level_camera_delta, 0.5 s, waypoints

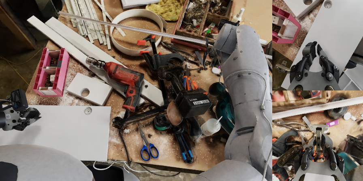R 331 646 443, 18 90 40, 91 0 -40, 16. L -384 684 195, 60 74 30, 45 0 -89, 0. Camera 746, 0 91 41, 100 0 0

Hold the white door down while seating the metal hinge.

R501495498501500500484 L500500500500500500500
